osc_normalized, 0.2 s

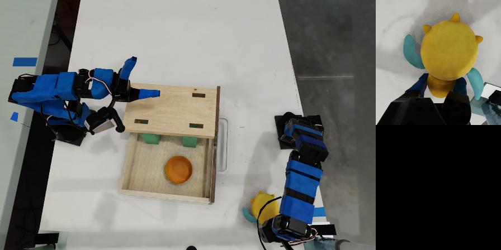R -265 -225 24, -8 3 -100, 40 -91 -6, 42. L 12 56 210, 4 -99 -15, -6 14 -99, 99. Camera -252 -31 635, 39 2 -92, 4 -100 -1

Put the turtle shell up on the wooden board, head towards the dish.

[0.000, 0.000, 0.000, -0.001, -0.003, 0.003, 0.57, 0.000, 0.000, 0.000, 0.000, 0.000, 0.000, -0.75]
